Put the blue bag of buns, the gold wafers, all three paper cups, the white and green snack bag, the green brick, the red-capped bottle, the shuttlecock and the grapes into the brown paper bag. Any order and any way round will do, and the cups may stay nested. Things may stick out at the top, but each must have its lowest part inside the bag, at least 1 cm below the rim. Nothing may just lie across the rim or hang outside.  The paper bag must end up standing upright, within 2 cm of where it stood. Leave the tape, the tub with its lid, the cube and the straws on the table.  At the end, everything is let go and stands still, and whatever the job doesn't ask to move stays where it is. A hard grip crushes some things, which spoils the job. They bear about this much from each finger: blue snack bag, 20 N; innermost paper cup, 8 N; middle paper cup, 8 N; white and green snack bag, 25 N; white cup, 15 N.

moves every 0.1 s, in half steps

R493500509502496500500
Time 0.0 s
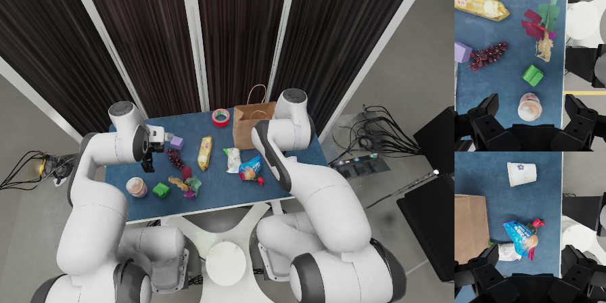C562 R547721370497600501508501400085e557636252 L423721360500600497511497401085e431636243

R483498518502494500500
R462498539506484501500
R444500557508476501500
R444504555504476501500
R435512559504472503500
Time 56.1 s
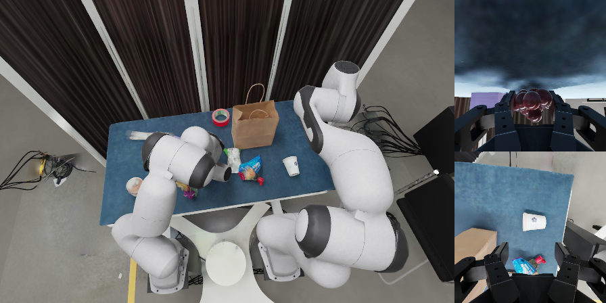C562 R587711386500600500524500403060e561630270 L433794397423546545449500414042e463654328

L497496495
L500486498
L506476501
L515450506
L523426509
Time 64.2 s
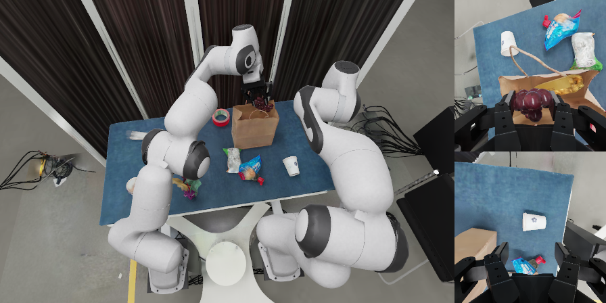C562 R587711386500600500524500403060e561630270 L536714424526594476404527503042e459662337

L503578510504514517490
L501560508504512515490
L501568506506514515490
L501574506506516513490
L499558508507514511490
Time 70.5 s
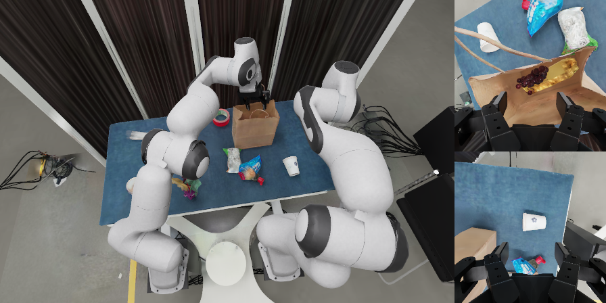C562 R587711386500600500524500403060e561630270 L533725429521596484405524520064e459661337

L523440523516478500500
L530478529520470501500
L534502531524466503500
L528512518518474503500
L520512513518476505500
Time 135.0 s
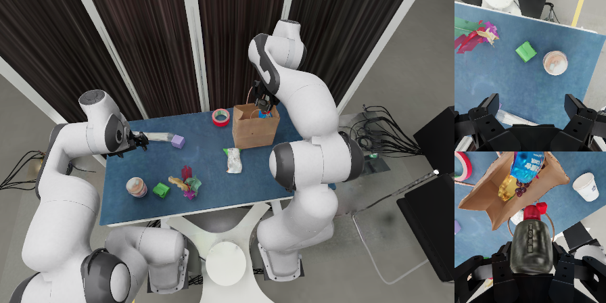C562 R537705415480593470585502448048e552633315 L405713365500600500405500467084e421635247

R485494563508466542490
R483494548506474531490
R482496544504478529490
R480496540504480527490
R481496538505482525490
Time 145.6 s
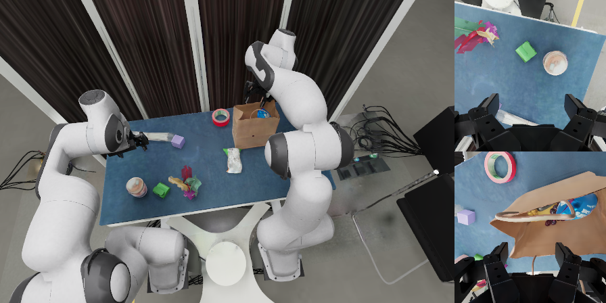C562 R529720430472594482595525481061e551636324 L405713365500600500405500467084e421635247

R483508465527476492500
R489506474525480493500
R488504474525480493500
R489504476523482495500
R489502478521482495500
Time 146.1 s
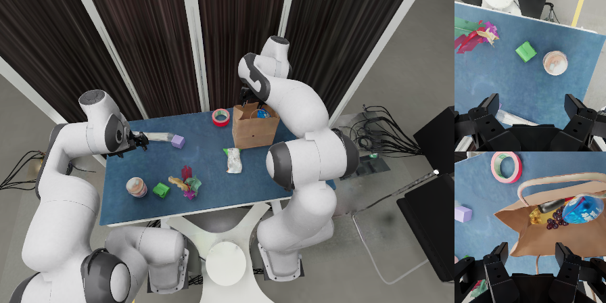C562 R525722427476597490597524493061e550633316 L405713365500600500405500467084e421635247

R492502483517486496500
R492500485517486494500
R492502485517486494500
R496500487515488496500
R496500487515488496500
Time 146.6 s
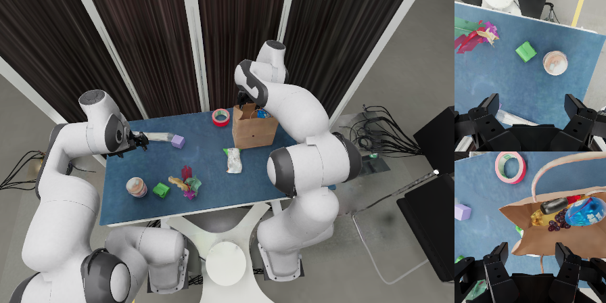C562 R523722425478597495597522499061e550632312 L405713365500600500405500467084e421635247

R499498490513490496500
R501498492510492497500
R501496492510492497500
R503496494508494497500
R503498494508494497500
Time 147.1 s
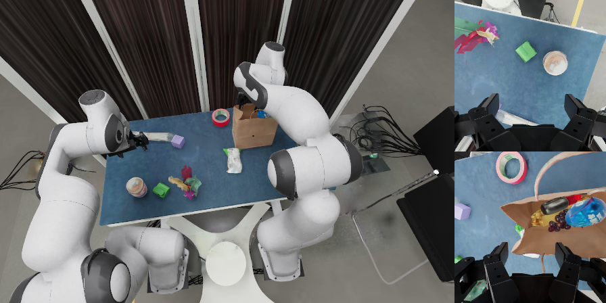C562 R523723425478598496598522501061e550631311 L405713365500600500405500467084e421635247

R503498496508494497500
R503498496508494497500
R503498496508494497500
R503496496508494497500
R503496494508494499500
R501496494506494499500
R503496492
R503498496
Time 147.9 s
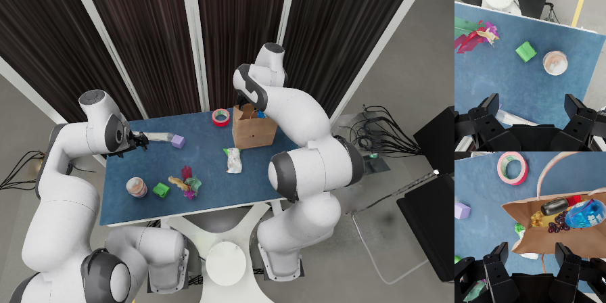C562 R522722424479598498598521504061e550631309 L405713365500600500405500467084e421635247

hold
hold
R504502501
R512500502
R520500503
R532500504
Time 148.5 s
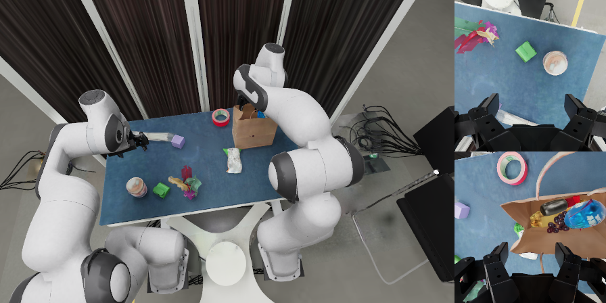C562 R523722424479598498598521504061e551631309 L405713365500600500405500467084e421635247

R540500506
R540500506
R534498505
R530498504
R526498504
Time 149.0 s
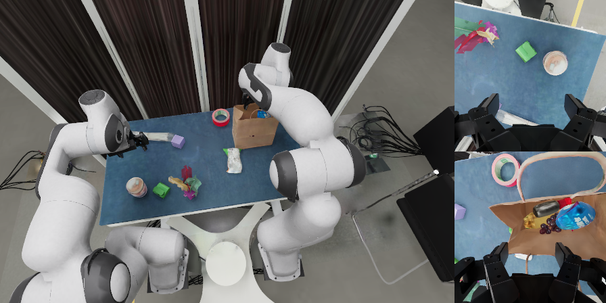C562 R528722425479598499598521504061e551631309 L405713365500600500405500467084e421635247

R526498504
R524498503
R524498503
R522498503
R518498501
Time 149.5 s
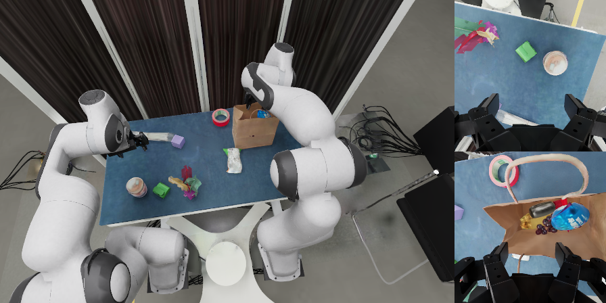C562 R531722426479598500598521504061e552631309 L405713365500600500405500467084e421635247

R514498500
R510498499
R508498499
R508498499
R508498499
R506498499
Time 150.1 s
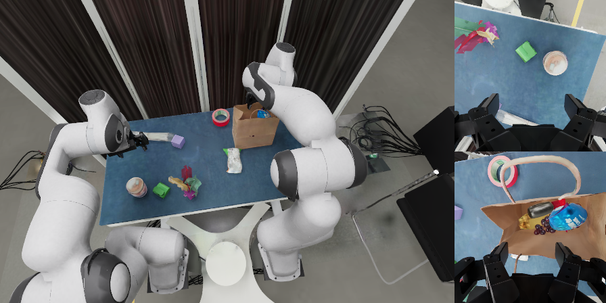C562 R532722426479598500598521505061e552631309 L405713365500600500405500467084e421635247

R504498499
hold
hold
hold
R499498504
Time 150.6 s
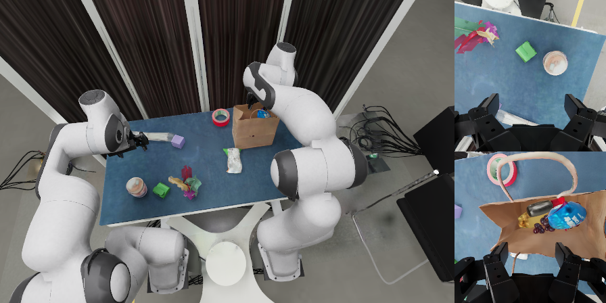C562 R533722425479598499598521505061e552631309 L405713365500600500405500467084e421635247

R499498504
hold
hold
hold
R508496497500500498524 L502506500498504502500
R517492494501500496524 L504512503495506503500
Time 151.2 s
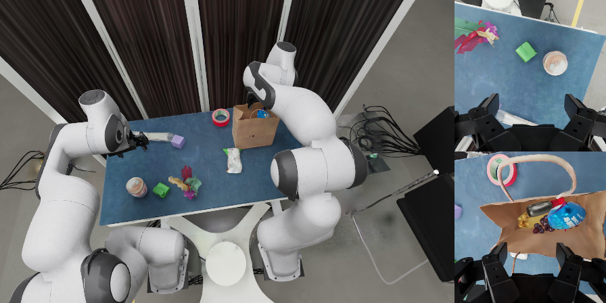C562 R533722426480598499598520505069e552631309 L405713365500600500405500468084e421635247

R542486478501500494521 L507528505491514505500
R562478464501500492509 L511544508487522508500
R556480461501500492500 L509544507487522508500
R562484448501500492500 L511554508484524510500
R563492438501500492500 L511556510484526510500
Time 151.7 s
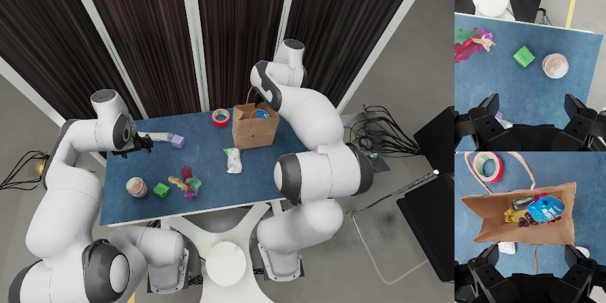C562 R544718422486599499599514505085e554630305 L407718365496600493403495476084e420633252

R568498431501500492500 L511560510482530512500
R551500443501500494500 L507550509487526508500
R553500439503500494500 L509552511487526508500
R555500437503498492500 L508554513487528508500
R564500432503498492500 L508560515485530508500
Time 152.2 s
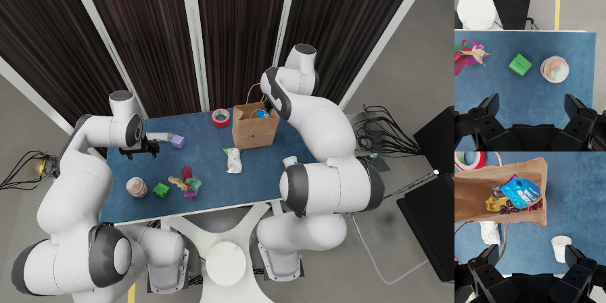C562 R557717413492600498599509505085e556628296 L410727365490598484401489490084e421630261

R571500429503498492500 L512570516481534507500
R573498427503500492500 L514578518477538509500
R557500437503500494500 L512568518479534507500
R551500441503500494500 L511574520477536507500
R549500442503498494500 L511578522475538507500
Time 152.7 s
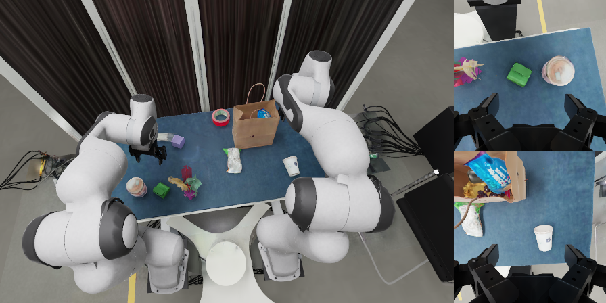C562 R570715403497600499600503505085e558628287 L413739366483595472402485510084e423628275

R544502448503498494500 L513586524471540506500
R539502453 L515592524467542503500
R526502461 L517594525465542503500
R516504470 L517592525464542501500
R505506478502498498500 L511568522474532500500
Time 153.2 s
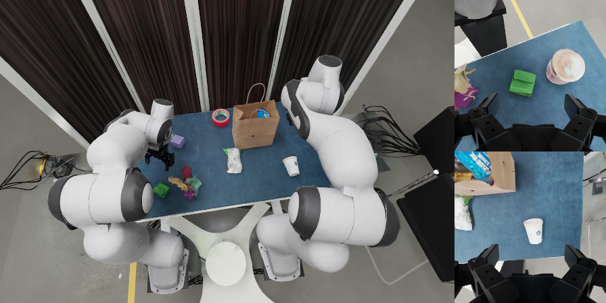C562 R578715397499600499600501506085e559628281 L417754367473587459407488535084e428630294

R498506486 L511560520476528501500
R493508489 L510550516478524499500
R493506491 L509538511482522497500
R493506491 L507534509482520497500
R493506491 L507530505484518498500
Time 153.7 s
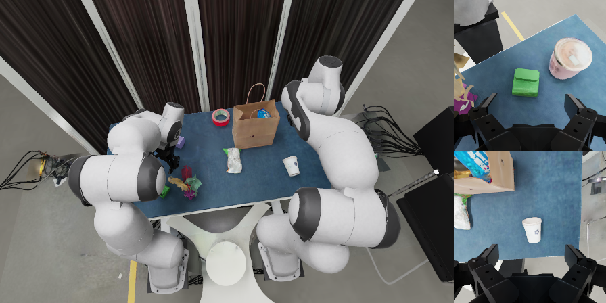C562 R578715397500600499600500506085e559629280 L419762368468582452412492546084e433633307

R493506491 L507528505484516498500
R493506491 L505522505488512498500
R493506493 L505520505488512498500
R493504495 L505520505488512496500
R494502499 L508520503488512496500
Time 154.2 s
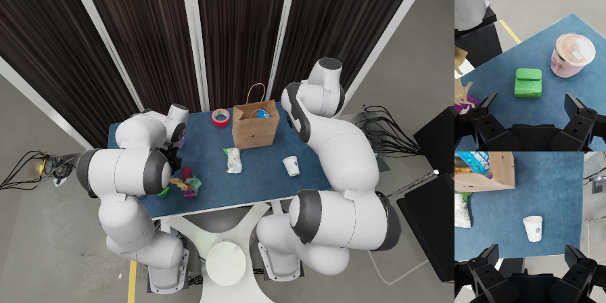C562 R578715395500600498600500506085e559629279 L421766368465579449414495551084e435635312

R495500503 L506516503490510497500
R497500506 L506516503490508497500
R497500508 L506514503492508497500
R497502508 L503510505494508497500
R497502508 L503508505494506497500
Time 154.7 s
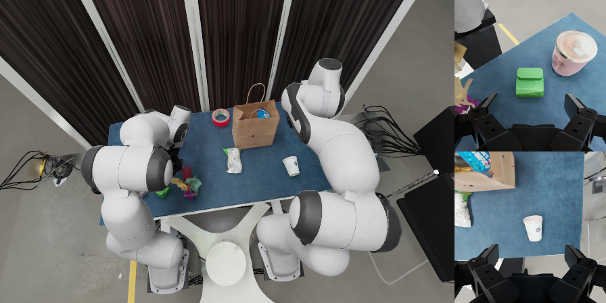C562 R578715395500600499600500506085e559629279 L421768368464577448416497553084e436637314

R497502508 L501506504494506497500
R497502508 L501504504497504495500
R497502508 L499504504497504495500
R497500508 L500506502497504495500
R497500506 L500506502497504495500
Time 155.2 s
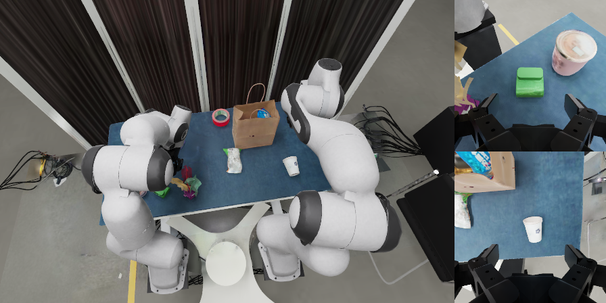C562 R578715395500600499600500507085e559629279 L422768368464577448416497554084e436637314

R497500504 L500506502497504495500
L500506502497504495500
L500506502497504495500
L500506502
L500504502
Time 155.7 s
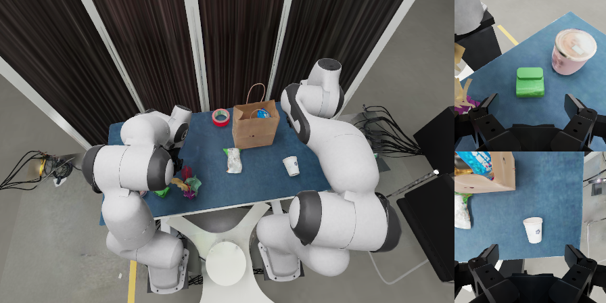C562 R577715396500600500600500507085e559629279 L421768368464577447417498555084e436637315

L500504502
hold
hold
hold
hold
L500506498498498502500
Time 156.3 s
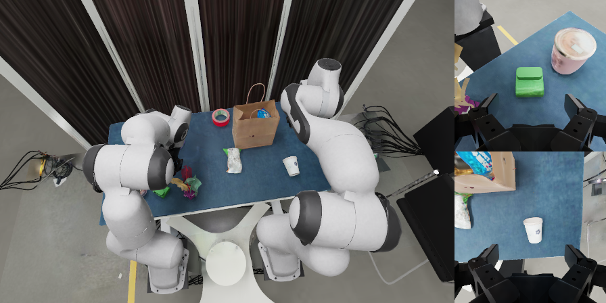C562 R577715396500600500600500507085e559629279 L421768368464577447417499556084e436637316

L499512494493498503500
L494524487489498509500
L490534482482498512500
L489542480480498513500
L486544482479498517500
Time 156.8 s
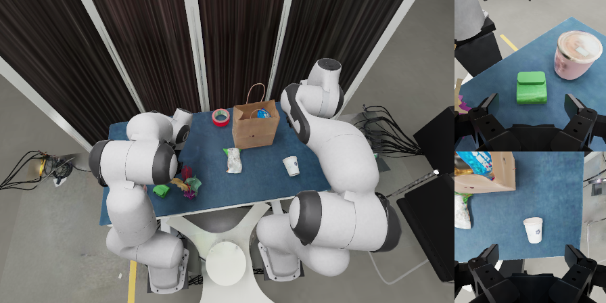C562 R577715396500600500600500507085e559629279 L420773365462571441417501555084e438641321

L486544484479498517500
L486542484481498520500
L484540486481498520500e505548561
L484540486483498520500e504550559
L482540487485498518500
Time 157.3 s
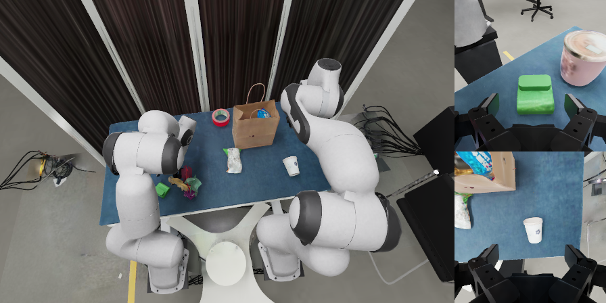C562 R577715396500600500600500507085e559629279 L418781361458559431416503554084e440649332

L479540491490498517500
L479540493494500513500
L483536494498502512500
L486528496501502510500
L488524500505502509500e490512513
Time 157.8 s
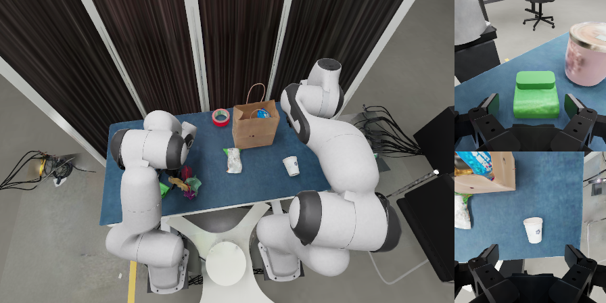C562 R577715396500600500600500507085e559629279 L417789358456553427415503553084e441655338

L488520502505502507500e486508510
L487520504507502507500
L487520504507502507500
L487518504507502507500
L490518503505502507500
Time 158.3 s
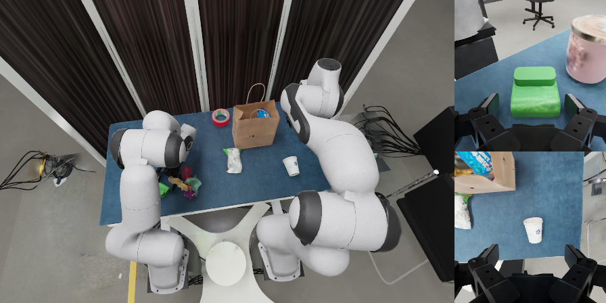C562 R577715396500600500600500506085e559629279 L416792357456553427415503553084e439657340

L490518503505502507500
L492514503505502507500
L491510505507502507500
L491506507507502507500
L491504509507502507500
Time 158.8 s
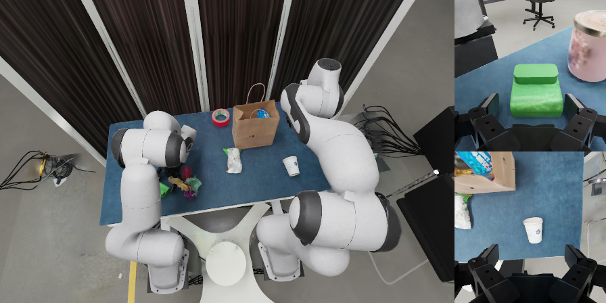C562 R577715396500600500600500506085e559629279 L416793356456553427415503553084e439658341

L491502509507502507500
L491502507507502507500
L491502507507502507500
L491502507505502505500
L491502507505502505500
L491502507505502505500
L491502507505504505500
L493502507505504505500
L495502505505502505500
L495502503505502505500
L495502503505502505500
L493502503505502505500
L493502503505502505500
L494502501505502505500
L494500501503500505500
L496500501503500505500
L496500501503500505500
L496500501503500505500
L496500501503500505500
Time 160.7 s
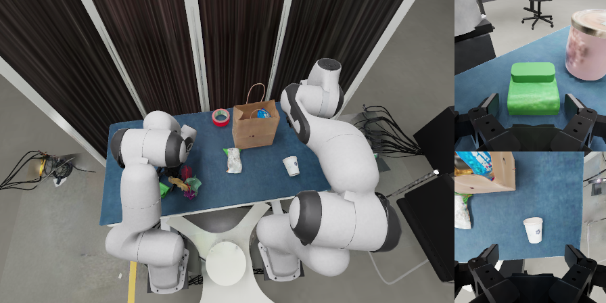C562 R577715396500600500600500507085e559629279 L415794357456553428415502553084e439658341

L496500501503500505460
L496500501503502505460
L496500501504502503460
L498500500502502502472
L498502498502500500481
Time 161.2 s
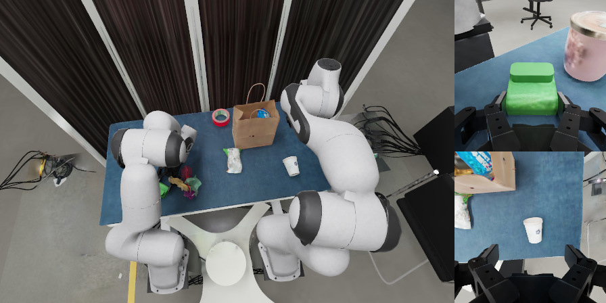C562 R577715396500600500600500507085e559629279 L415793358455553428415500553059e439658340

L500502498502500500481
L500502498502500500481
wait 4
L502490502
L503480507
L510448516
L516418527
L523386538
L528364544
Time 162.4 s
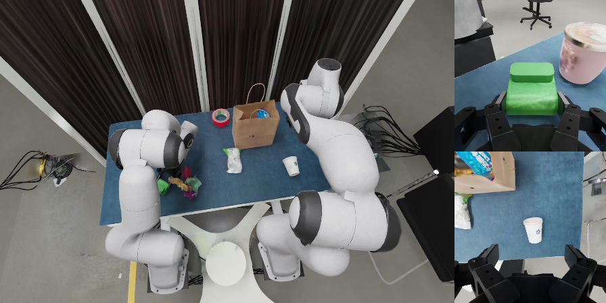C562 R577715396500600500600500506085e559629279 L416786361454554429415498553059e439655338

L534376557507502495490
L539398566513502492490e490456454
L543420569516502488490e491466464
L534442547510500489490
L536448544511500491490
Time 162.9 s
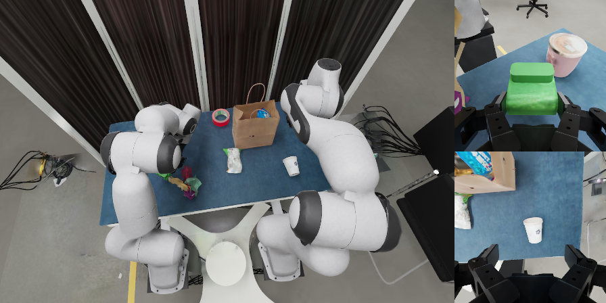C562 R577715396500600500600500506085e559629279 L422772375454563437416494554059e438648331

L542446544511498491490
L556442550516498490490
L551446540514496490490
L572432547518496486490
L589420555524496485490
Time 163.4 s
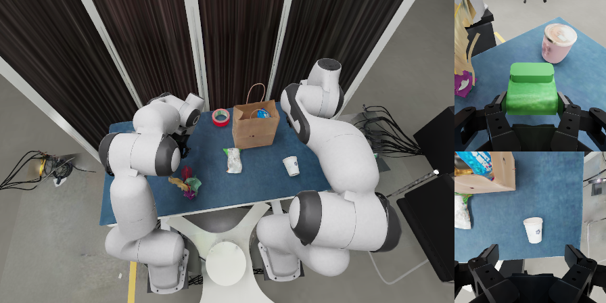C562 R577715396500600500600500506085e559629279 L429765385456571445417490554059e438646328

L610408562529496484490
L624398566533496482490
L631396561533496480490
L631396557533496480490
L630398553531496480490
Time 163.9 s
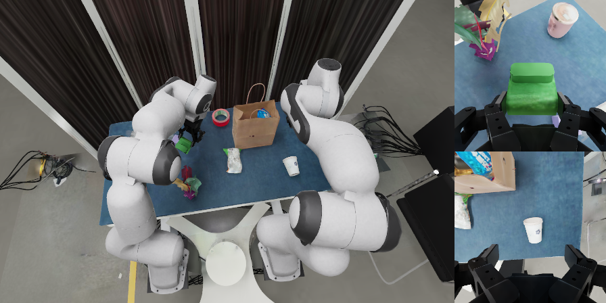C562 R577715396500600500600500506085e559629279 L450749400463585463415485551059e440642322

L628400548531496482490
L631402547529496482490
L631402545529498482490
L633402543529498480490
L634402541529498480490
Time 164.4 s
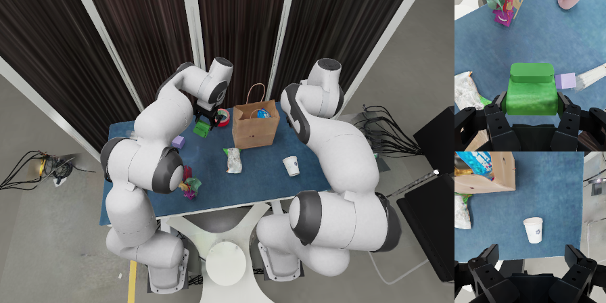C562 R577715396500600500600500506085e559629279 L473732411470594484414481547059e443640318

L636402539529498480490
L636404537529498480490
L625418532527498482490
L611432526523498483490
L598444524520500485490
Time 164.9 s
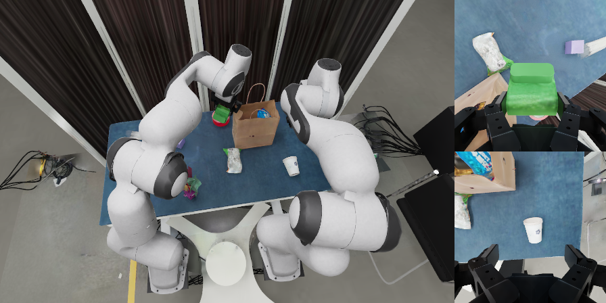C562 R577715396500600500600500506085e559629279 L495717420480598503411480541060e447639316

L570462516514500488490
L572470520516500490490
L577474525520500489490
L591474531524500489490
L572480522517502492490
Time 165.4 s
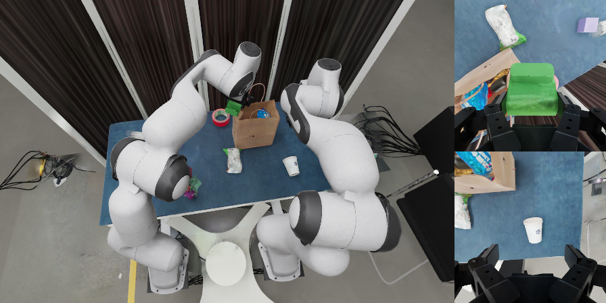C562 R577715396500600500600500506085e559629279 L508712424488598517409482538060e449640315

L576490523519502493490
L575496527521502493490
L569500528521500493490
L563506523517500494490
L556508518515502494490
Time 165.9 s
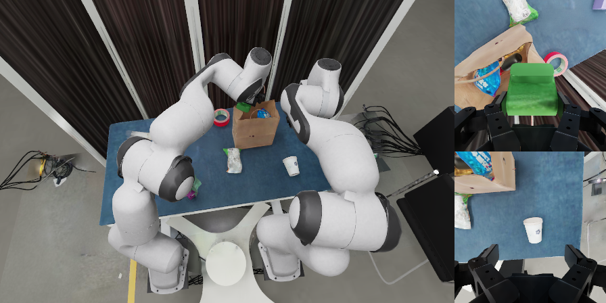C562 R577715396500600500600500506085e559629279 L520712429493595530408483535060e452641316

L548508517515502496490
L537506513510502497490
L529506508508500497490
L523506505508500499490
L522504505508502499490
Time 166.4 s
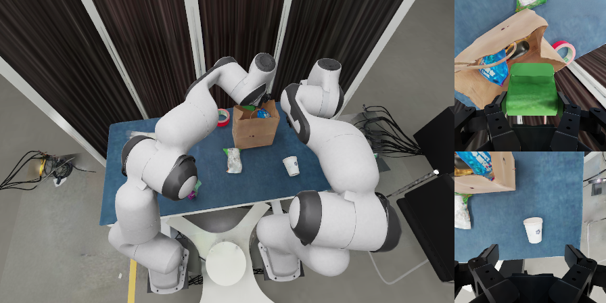C562 R577715396500600500600500506085e559629279 L526713432497593536407484533060e453642318

L522506503508502499490
L518506501506502499490
L516506498
L514506500506500501490
L510504499
